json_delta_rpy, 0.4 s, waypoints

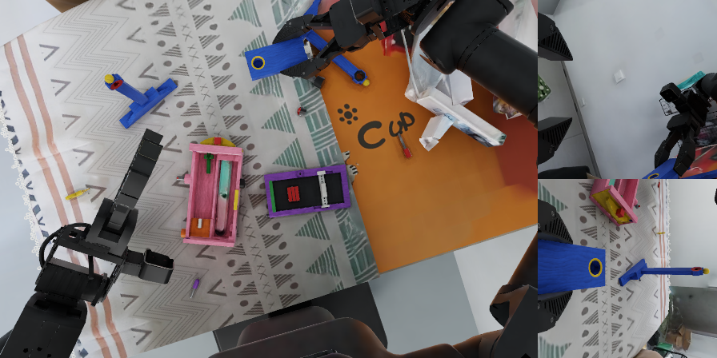R 492 -162 89, 3 86 -50, 100 -4 0, 56. L 372 83 298, 69 -71 16, 37 15 -92, 68. Camera 271 -55 808, -1 -1 -100, -31 -95 1

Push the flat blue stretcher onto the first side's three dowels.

{"right": {"position": {"x": 0.7, "y": 1.0, "z": 0.2}, "rotation": {"roll": 0.1, "pitch": -0.2, "yaw": 0.0}, "grip": 0.15}, "left": {"position": {"x": 9.5, "y": 4.9, "z": -12.8}, "rotation": {"roll": 7.1, "pitch": 4.0, "yaw": 2.2}, "grip": 0.64}}
